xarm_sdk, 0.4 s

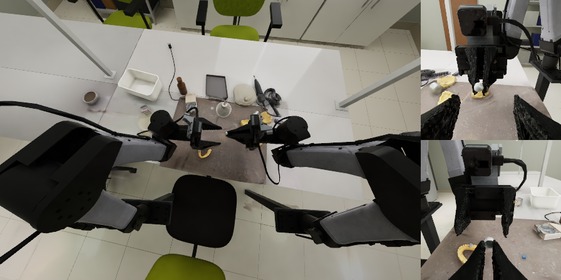R 298 -9 124, 0 100 -2, 100 0 -3, 10. L 290 34 126, -3 -100 -1, -100 3 1, 57. Camera 157 47 528, 28 3 -96, 5 -100 -2
right.set_servo_cartesian([298.1, -9.5, 124.0, -115.1, -87.8, 25.3])
right.set_gripper_position(93)
left.set_servo_cartesian([289.7, 34.0, 126.3, 129.2, -89.2, -41.1])
left.set_gripper_position(520)

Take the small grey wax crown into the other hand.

right.set_servo_cartesian([299.0, -9.3, 126.7, -101.1, -88.8, 11.3])
right.set_gripper_position(68)
left.set_servo_cartesian([296.6, 27.8, 126.1, 107.4, -89.1, -17.8])
left.set_gripper_position(507)
